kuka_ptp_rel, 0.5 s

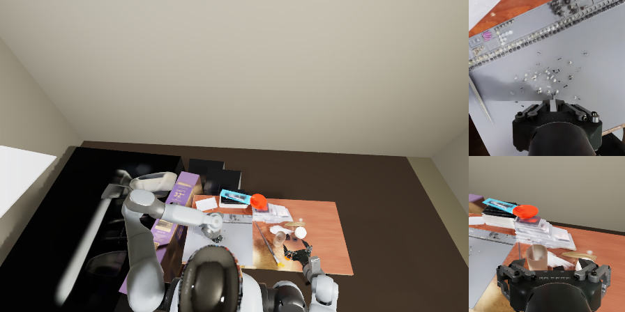R joints -120 72 71 134 20 -32 -37, 303 -344 169, 79 21 -58, 26 -97 0, 102. L joints -19 -59 94 -109 -150 23 -55, 323 74 21, 0 0 -100, -39 -92 0, 13. Camera -60 -46 1337, 62 3 -79, 6 -100 1

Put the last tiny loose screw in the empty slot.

L: PTP_REL {A1 1.26, A2 -0.36, A3 0.45, A4 0.81, A5 1.28, A6 -0.49, A7 0.71}
L: GRIP(12.9)
